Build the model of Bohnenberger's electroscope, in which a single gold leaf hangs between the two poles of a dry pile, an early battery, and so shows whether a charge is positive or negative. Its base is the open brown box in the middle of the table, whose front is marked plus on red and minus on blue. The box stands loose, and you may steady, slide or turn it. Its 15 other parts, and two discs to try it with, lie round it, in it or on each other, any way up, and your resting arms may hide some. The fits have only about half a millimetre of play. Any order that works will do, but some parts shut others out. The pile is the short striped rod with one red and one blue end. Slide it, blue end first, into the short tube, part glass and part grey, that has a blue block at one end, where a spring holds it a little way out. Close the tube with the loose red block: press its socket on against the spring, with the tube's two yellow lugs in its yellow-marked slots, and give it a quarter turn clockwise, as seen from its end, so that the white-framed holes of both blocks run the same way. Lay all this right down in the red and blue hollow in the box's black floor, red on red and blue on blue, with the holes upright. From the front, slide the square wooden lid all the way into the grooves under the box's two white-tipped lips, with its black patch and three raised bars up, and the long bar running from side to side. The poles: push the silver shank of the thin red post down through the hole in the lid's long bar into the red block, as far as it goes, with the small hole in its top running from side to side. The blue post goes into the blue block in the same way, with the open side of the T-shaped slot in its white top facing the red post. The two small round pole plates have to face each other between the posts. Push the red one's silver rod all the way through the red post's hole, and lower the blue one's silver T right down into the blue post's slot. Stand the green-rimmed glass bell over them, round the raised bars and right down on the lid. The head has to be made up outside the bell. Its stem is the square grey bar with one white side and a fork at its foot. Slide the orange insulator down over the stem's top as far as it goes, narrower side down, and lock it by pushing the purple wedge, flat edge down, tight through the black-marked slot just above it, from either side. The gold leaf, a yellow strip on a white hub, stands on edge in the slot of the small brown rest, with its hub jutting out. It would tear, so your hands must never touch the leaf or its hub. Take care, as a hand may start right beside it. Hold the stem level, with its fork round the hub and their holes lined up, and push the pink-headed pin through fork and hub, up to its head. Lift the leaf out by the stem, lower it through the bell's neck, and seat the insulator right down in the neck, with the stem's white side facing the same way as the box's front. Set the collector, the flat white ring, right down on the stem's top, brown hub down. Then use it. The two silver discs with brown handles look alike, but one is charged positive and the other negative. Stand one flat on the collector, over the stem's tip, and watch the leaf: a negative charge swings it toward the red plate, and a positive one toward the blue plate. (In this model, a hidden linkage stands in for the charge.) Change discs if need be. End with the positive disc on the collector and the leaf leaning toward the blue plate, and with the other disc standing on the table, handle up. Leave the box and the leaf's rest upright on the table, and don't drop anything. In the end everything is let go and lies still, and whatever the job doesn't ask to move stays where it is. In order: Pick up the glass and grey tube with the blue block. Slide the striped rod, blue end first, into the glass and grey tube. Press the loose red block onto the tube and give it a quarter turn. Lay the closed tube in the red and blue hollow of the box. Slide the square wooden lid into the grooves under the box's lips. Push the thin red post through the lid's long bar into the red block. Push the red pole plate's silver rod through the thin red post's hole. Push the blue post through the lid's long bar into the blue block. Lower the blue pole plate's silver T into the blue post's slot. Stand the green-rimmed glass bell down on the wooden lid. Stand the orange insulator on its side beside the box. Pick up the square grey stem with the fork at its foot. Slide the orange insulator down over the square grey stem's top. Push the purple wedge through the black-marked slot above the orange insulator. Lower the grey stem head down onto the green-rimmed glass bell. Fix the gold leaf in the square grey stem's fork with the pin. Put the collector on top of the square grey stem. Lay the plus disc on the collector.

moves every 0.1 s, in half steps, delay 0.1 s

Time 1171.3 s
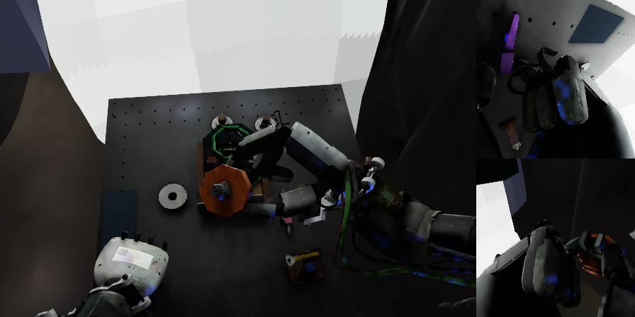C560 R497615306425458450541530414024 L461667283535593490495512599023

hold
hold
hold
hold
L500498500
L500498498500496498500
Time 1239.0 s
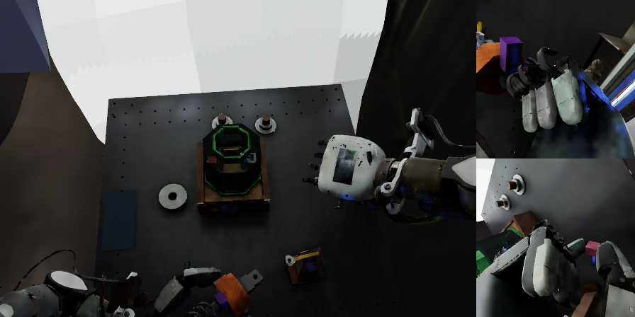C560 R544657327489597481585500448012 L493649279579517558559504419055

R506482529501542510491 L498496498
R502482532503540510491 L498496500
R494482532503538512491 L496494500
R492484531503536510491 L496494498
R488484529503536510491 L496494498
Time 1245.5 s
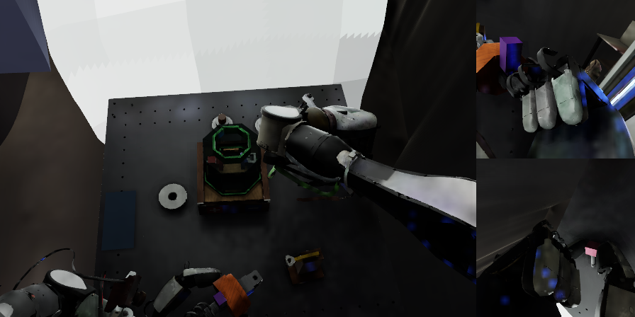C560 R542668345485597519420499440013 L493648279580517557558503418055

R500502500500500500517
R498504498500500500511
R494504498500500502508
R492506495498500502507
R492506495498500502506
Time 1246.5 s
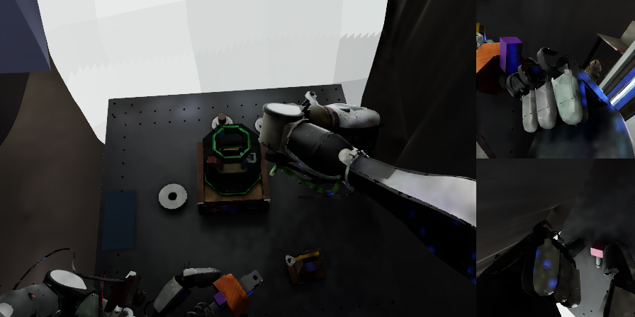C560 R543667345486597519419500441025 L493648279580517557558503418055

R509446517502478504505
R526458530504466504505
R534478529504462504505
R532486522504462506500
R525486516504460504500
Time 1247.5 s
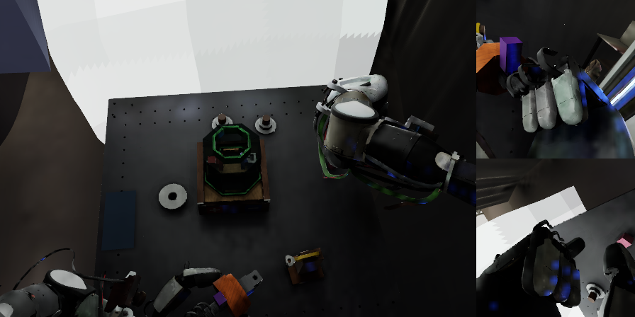C560 R547655351470595508468498405025 L493648279580517557558503418055

R514486499506460500500
R514486497506462498500
R514486499506462496500
R512488501506460494500
R512490501508462495500
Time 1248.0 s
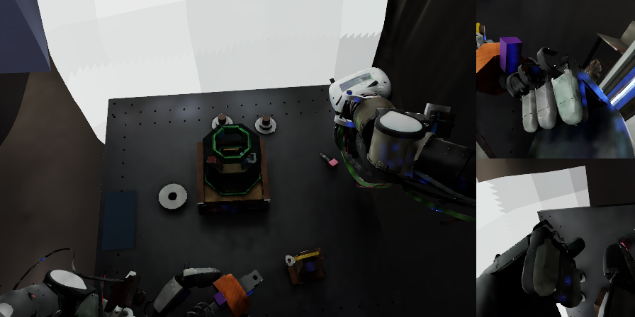C560 R548652351470595502503503400025 L493648279580517557558503418055

R512490501509462493500
R514492501509462491500
R514494505509462491500
R516496505507462490500
R518496505507464488500
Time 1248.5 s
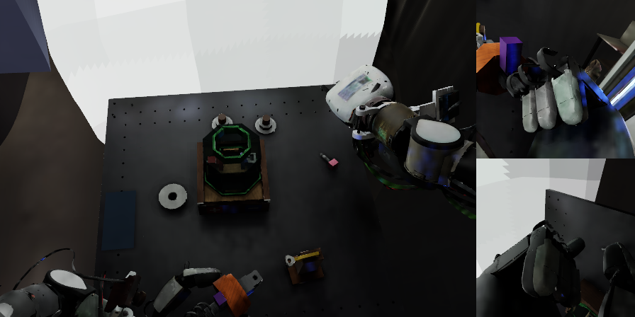C560 R549650352476597499537508408026 L493648279580517557558503418055

R518496503509464489500
R520498503509464489500
R522500500507464486500
R524500498507464486500
R523498494507464488500
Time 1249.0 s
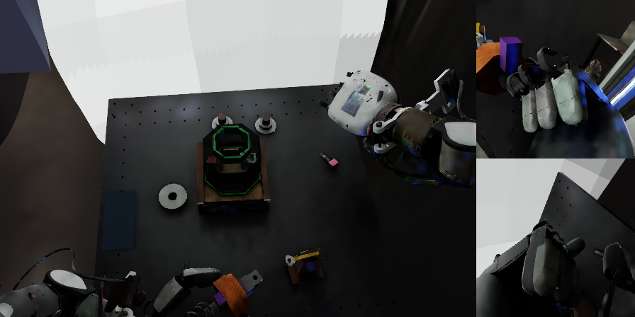C560 R552650351487599500569508428026 L493648279580517557558503418055

R523500490507464488500
R523500486507464488500
R523502482505464488500
R521500482505464488500
R519502483505462488500
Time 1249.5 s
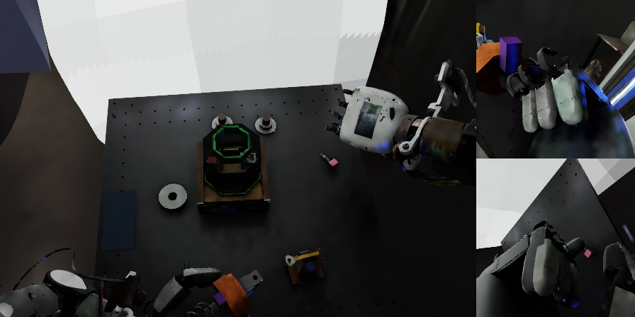C560 R555650348496600503588505452026 L493648279580517557558503418055

R513502487505462490500
R509504489505462490500
R501506492505462492500
R496508496505462492500
R488508499504462494500
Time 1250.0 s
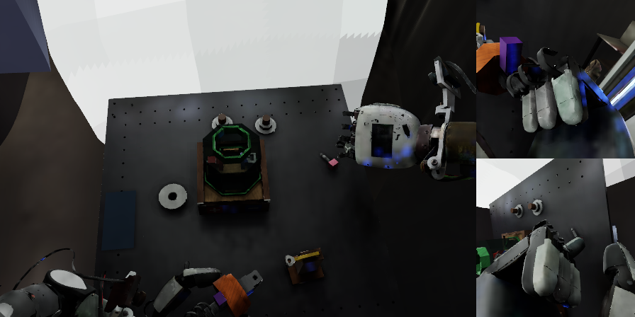C560 R556650345503600508599498487026 L493648279580517557558503418055

R482510501504464496500
R486508503502476498500
R488508503500482498500
R488506505502484498500
R486506505502482498500
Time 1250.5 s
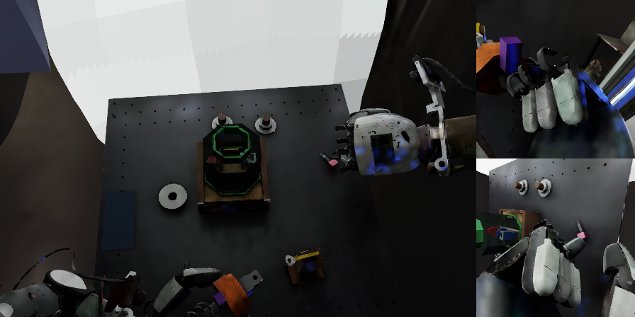C560 R553651345502599511600497508026 L493648279580517557558503418055

R486504505502482498500
R488504505502484500500
R492502505502492500500
R498502504
hold
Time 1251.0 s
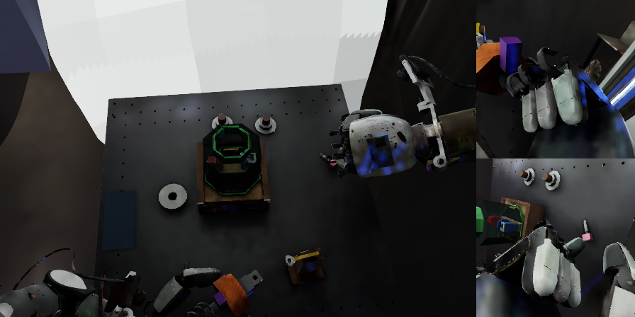C560 R550652345501599512598497519026 L493648279580517557558503418055

hold
hold
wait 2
R484504501502484500500
R470506500502468500500
R460510495500460502500
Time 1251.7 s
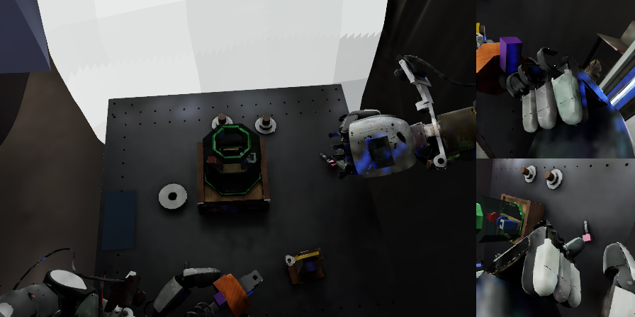C560 R549652345501599514597495526026 L493648279580517557558503418055

R458512495500462504500
R470510496500476502500
R482514497500488500500
R490518497500494500500
R498520498
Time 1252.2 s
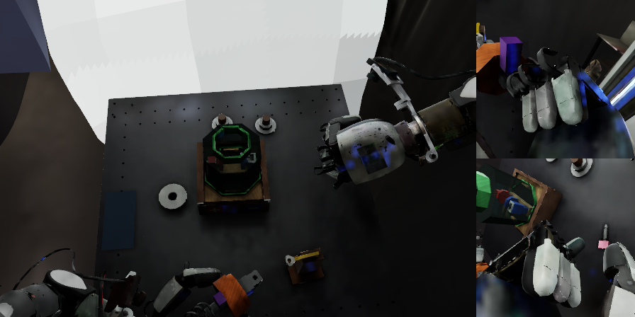C560 R542655345496599515589496546026 L493648279580517557558503418055

R500520498498498500500
R498518498
R496518498498496500500
R496518496
R498512498
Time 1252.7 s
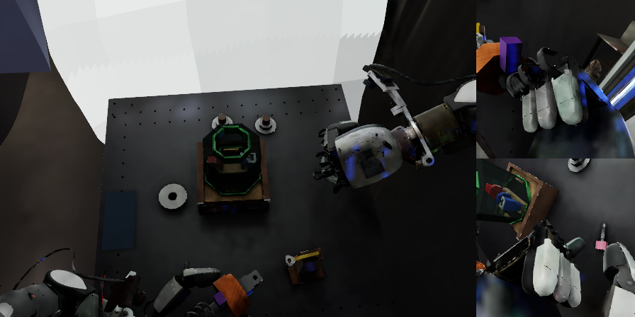C560 R542659345496599514588496548026 L493648279580517557558503418055

R500506498
hold
hold
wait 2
R502510498500498500500
R504516498500496500500
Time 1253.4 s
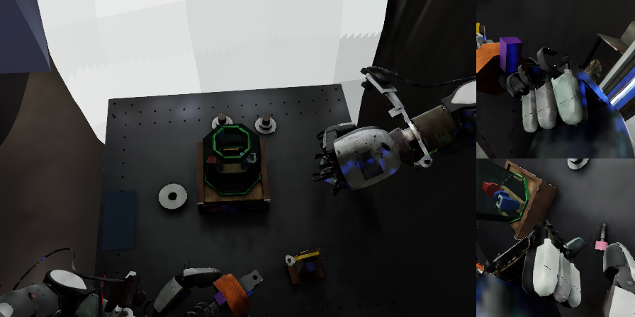C560 R542660344496599514587496549026 L493648279580517557558503418055

R506520498500496500500
R502516498
R502516498
R500514500
R500516500
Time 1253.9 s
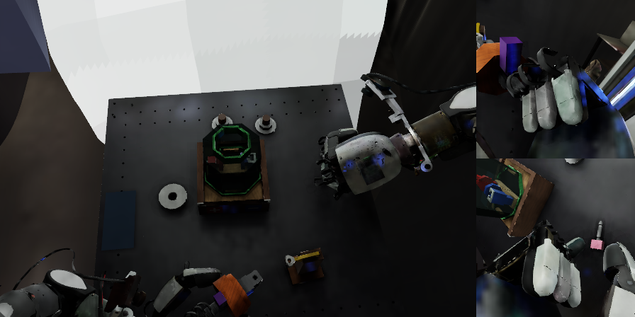C560 R543664344496599514586496551026 L493648279580517557558503418055

R498514500
R500508498
hold
hold
hold
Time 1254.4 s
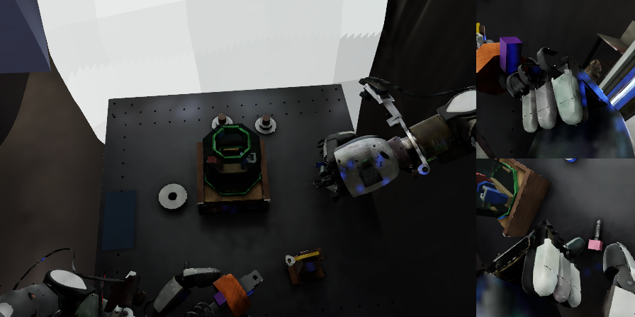C560 R543665344496599514586496551026 L493648279580517557558503418055

R500504500
R500506500500498500500
R500508500
R498510500
R498510500
R500510500
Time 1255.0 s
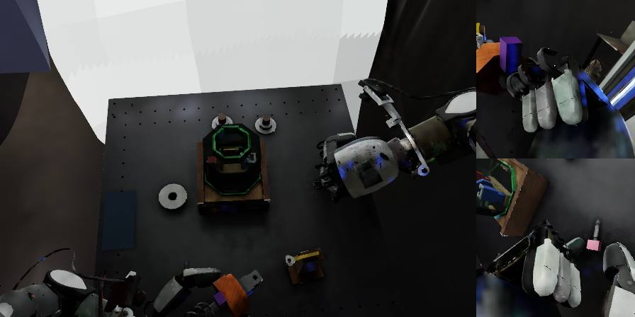C560 R543667344496599514586496551026 L493648279580517557558503418055

R500510500
R500510500
R500500500
R500500500500500500500
hold
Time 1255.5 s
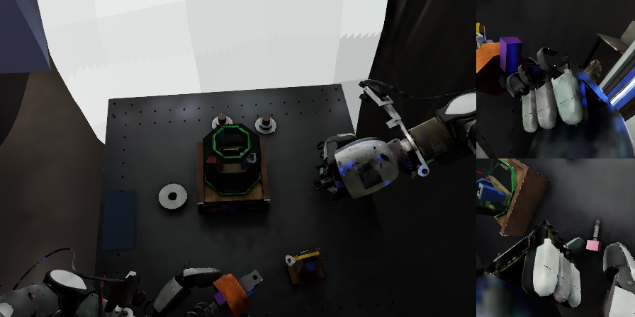C560 R543667344494599514586497552026 L493648279580517557558503418055

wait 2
R502500500500500496500
R502502500500500496492
R502506500500502498492
R500504500500502498490
R500506500500500498492
R498504498498498500491
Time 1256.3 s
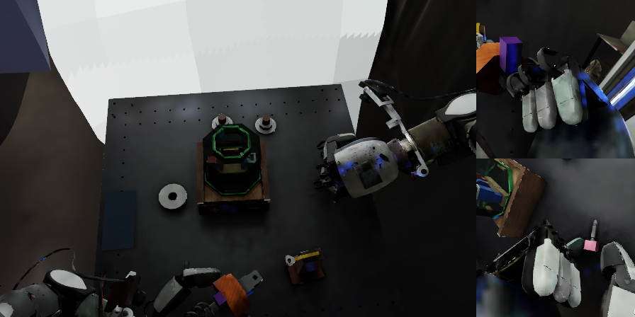C560 R543667345496599515586496551020 L493648279580517557558503418055

R498504498498500500494
R496504498500500500494
hold
R498502496
hold
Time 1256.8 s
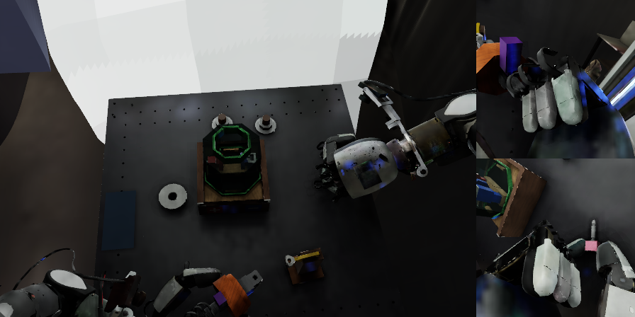C560 R543668345496599515586496551013 L493648279580517557558503418055

hold
R500502498498500500490
R500502498498498500490
R500502500500500500490
hold
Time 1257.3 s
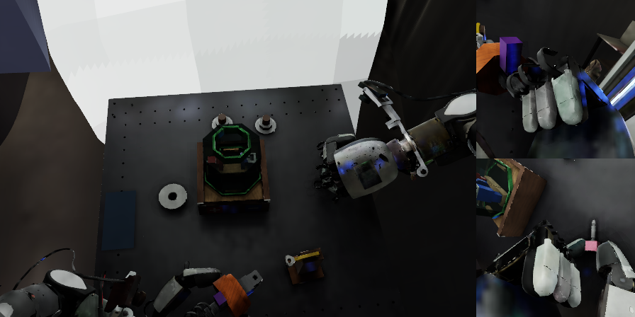C560 R543668345496599514586496551013 L493648279580517557558503418055

hold
hold
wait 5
R496474494496502500490 L506504504500502500490
R495446492492504499490 L511506509500504500490
R486438479484512501490 L517506513
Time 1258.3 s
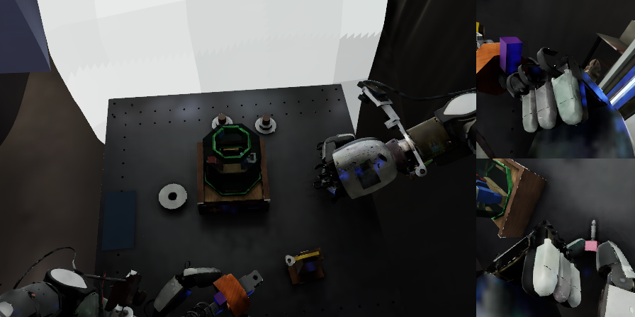C560 R543667343498599511587496550013 L493649279581517557557503418055

R484440477478522504490 L521506512500504498490
R482454471474524504490 L521508510500506498490
R480464468474524504490 L521508510500506498490
R478466468474524504490 L521508510
R478466468474524504490 L521508510500504498490
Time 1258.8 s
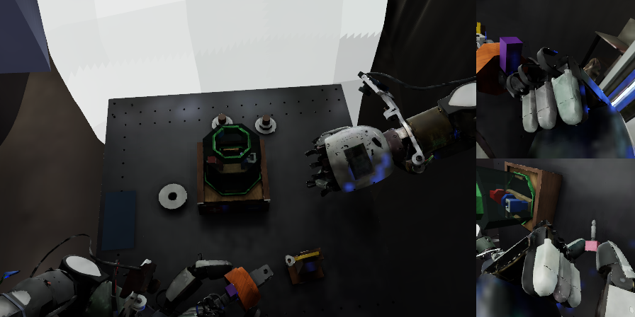C560 R539657335497599487594507532013 L497650282583517554554503416055

R478466470474524504490 L514506505
R478466470474526502490 L508502503
R478466468474526502490
R478466468474524504490
R480468468474524504490
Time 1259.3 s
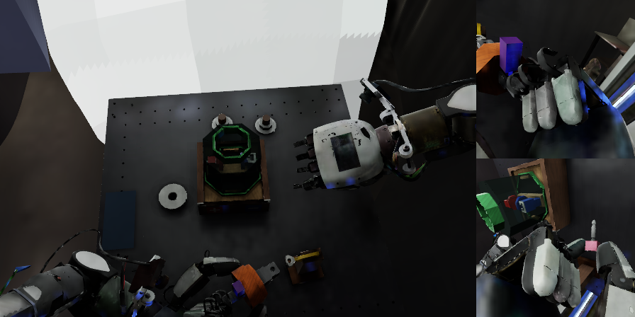C560 R533651325490591459599513505013 L499651283583516553553503415055

R480470470474524502490
R480470470474524502490
R480470470474524502490
R480470468474524502490
R480470470474524502490
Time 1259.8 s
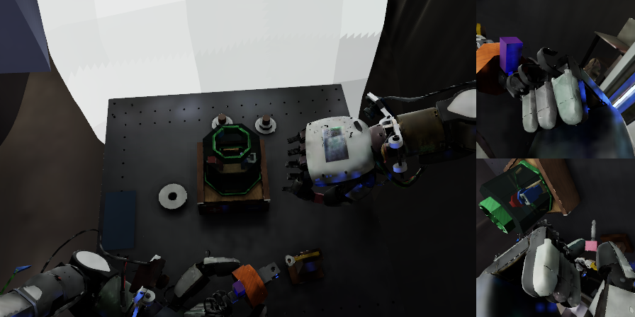C560 R528645316479577439597511480013 L499651283584516552553502415055

R480470468474526502490
R480472470474526502490
R482472469474524502490
R482472469474524502490
R480472468474524502490
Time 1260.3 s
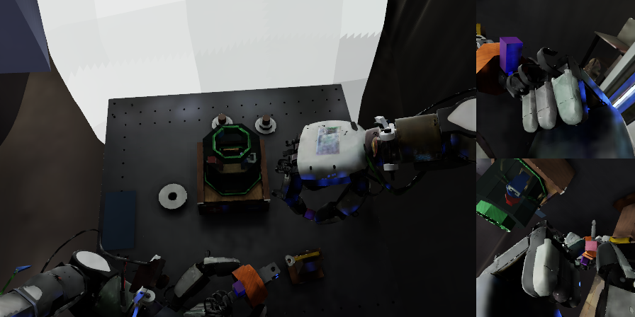C560 R523639307463558427590502456013 L499651283584516552553502415055

R480472468474524502490
R482472469474524502490
R482472469474524502490
R489482483488514501490
R491484485490512501490
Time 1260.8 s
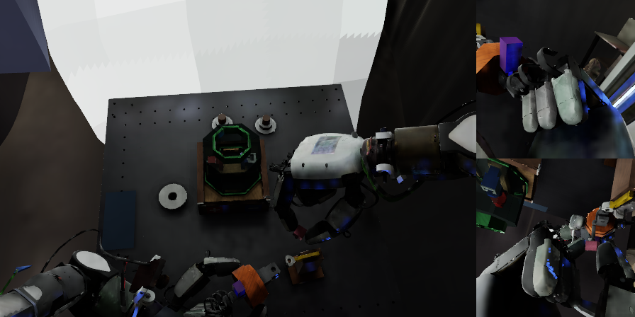C560 R519634298449540424580490441013 L499651283584516552553502415055

R489482483484514501490
R489482483486514501490
R493486489492508501490
R496498496496504502490
R498506498498504502490
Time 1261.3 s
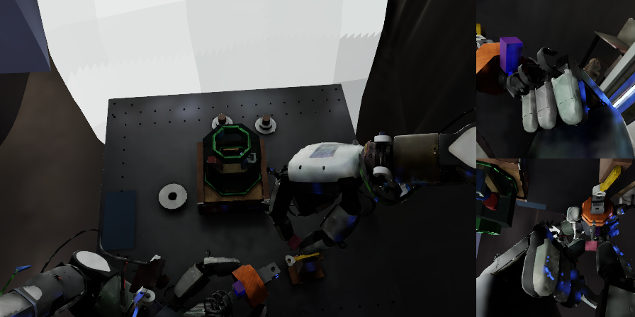C560 R516632295442532425574483435013 L499651283584516552553502415055

R498510498496506502490
R498510494494504502490
R498512496496504500490
R498510498496504500490
hold
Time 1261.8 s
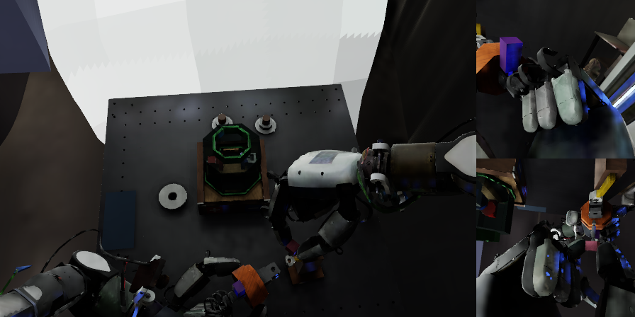C560 R516635294440529426572481434013 L499651283584516552553502415055

hold
R498496502
R498496502
R500496502
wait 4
L504500502
L508500505
L510500507
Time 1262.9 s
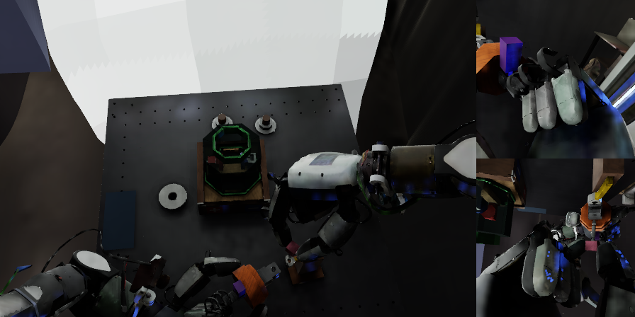C560 R516635294439529426572481433013 L500651283584517552553502415055

L510500507
L510502507
L512500507
L508502505
L504500502
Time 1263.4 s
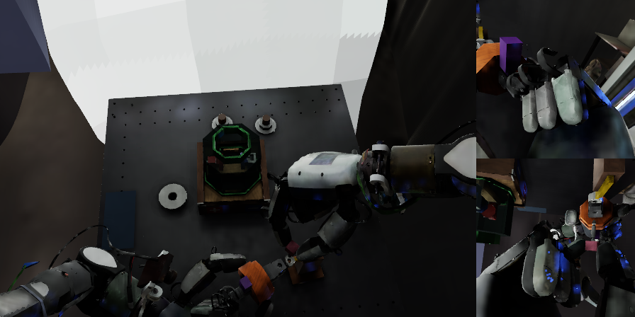C560 R516635294439529426572481433013 L502651284584516552553502415055

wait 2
L500502502
L502504502
L504502504
L506502504
L508500505
L508500505
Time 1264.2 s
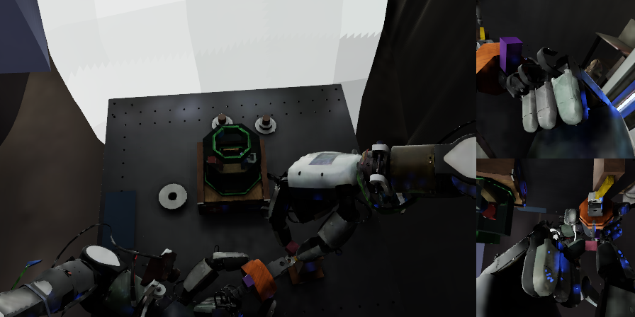C560 R516635294439529426572481433013 L503651285584516552553502415055

L508500505
L508500505
L504502502
hold
hold
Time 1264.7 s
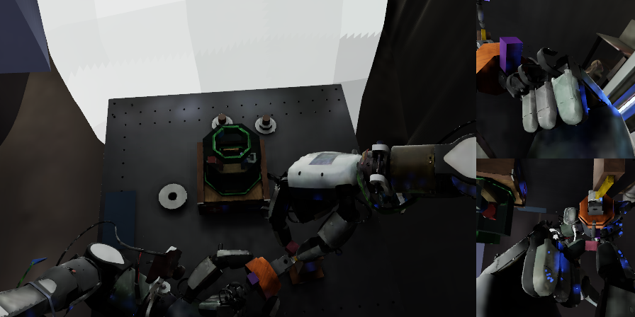C560 R516635294439529426572481433013 L504651286584516552553502415055

hold
R500504500 L502500502
R500508500502500498490 L504500502
R502512500504500498490 L506500502
R504514500 L508500505
R502512496502500498490 L508500505
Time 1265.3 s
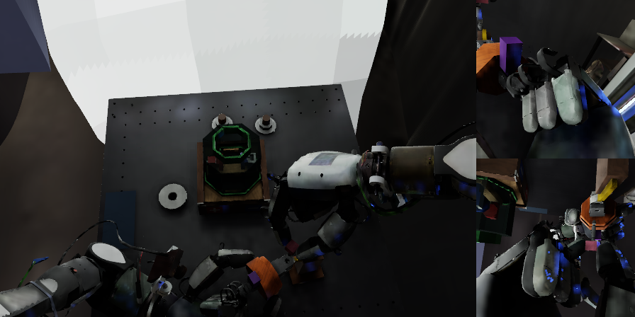C560 R516636294439530427572482433013 L505651286584516552553502415055

R502512496502500496490 L506500504
R502508498 L504500502
R502506500
hold
hold
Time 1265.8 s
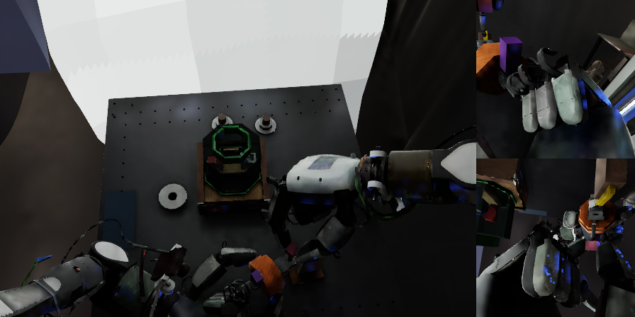C560 R516638294440532427572482433013 L506651287584516552553502415055

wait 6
R502500500
R502502500
R502504498
R500506498
R500506500
R500506500
R500506500
